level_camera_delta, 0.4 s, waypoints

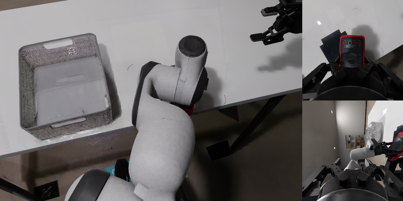R 296 530 556, -98 0 -20, 0 100 -1, 85. L 133 829 555, 9 96 27, 96 -1 -27, 81. Camera 901, 0 86 51, 100 0 0

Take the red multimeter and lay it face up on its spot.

R500499500500500500500 L500535511503500502487
